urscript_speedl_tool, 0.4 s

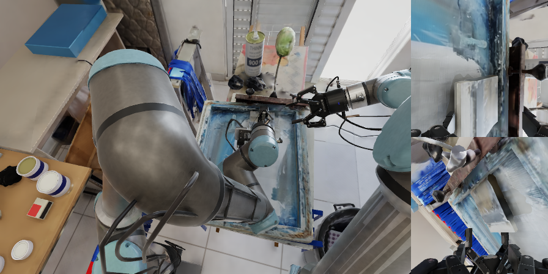R 224 642 482, -88 46 9, 29 69 -66, 61. L 129 708 494, 14 65 75, 12 -76 63, 88. Camera 775, -11 84 53, 99 13 0

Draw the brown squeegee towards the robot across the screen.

speedl(in_tool([0.000, 0.000, 0.000, 0.00, 0.00, 0.00]), a=5) # right
rq_move(75) # right
speedl(in_tool([0.000, 0.048, -0.001, -0.02, 0.00, 0.00]), a=5) # left
rq_move(26) # left
